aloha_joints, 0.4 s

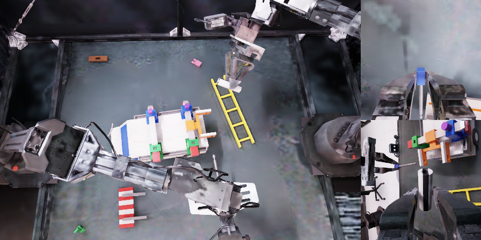R joints -44 5 5 -131 -93 141, 111 -112 243, -66 39 -64, 70 3 -71, 17. L joints -17 42 -42 4 82 64, -149 -86 123, 3 -15 -99, -13 98 -15, 12. Camera -188 29 822, 34 -2 -94, -3 -100 1
[-0.289, 0.730, -0.735, 0.067, 1.435, 1.125, 0.18, -0.765, 0.091, 0.090, -2.286, -1.623, 2.454, 0.24]

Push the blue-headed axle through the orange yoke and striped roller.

[-0.260, 0.665, -0.664, 0.074, 1.404, 1.161, 0.00, -0.765, 0.091, 0.090, -2.286, -1.623, 2.454, 0.00]
